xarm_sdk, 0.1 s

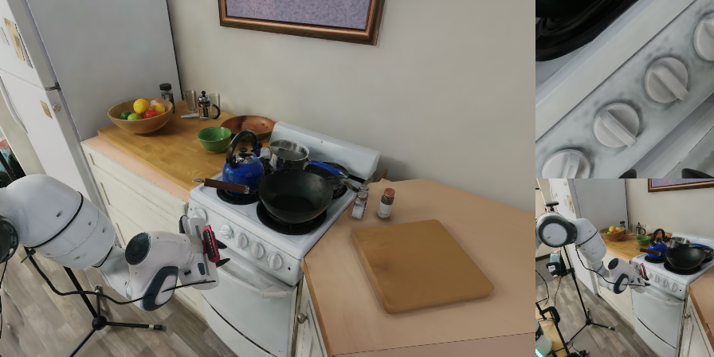R 688 -91 -28, 73 -2 -69, -47 -74 -48, 39. Camera 259 -579 688, 66 50 -56, 60 -80 0
arm.set_servo_cartesian([687.7, -90.6, -28.3, -145.2, -33.1, -53.1])
arm.set_gripper_position(397)

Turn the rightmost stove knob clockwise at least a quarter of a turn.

arm.set_servo_cartesian([684.4, -127.5, -17.6, -156.1, -40.5, -35.5])
arm.set_gripper_position(411)
